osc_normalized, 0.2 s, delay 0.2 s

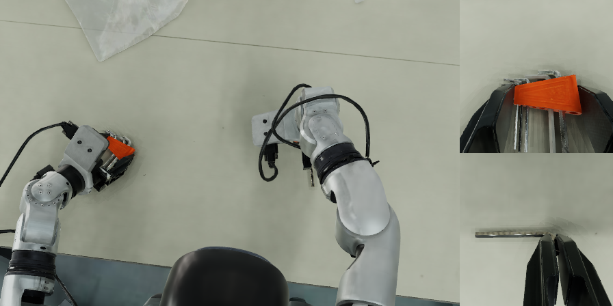R 365 -84 20, 5 -4 -100, 98 21 4, 4. L 312 227 9, 73 -42 -55, -50 -87 0, 50. Camera -1 -10 1048, 31 5 -95, 15 -99 0

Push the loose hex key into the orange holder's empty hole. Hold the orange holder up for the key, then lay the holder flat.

[-0.003, 0.020, 0.158, 0.152, 0.032, -0.150, 1.00, -0.007, -0.050, 0.160, -0.004, -0.008, -0.013, 0.79]
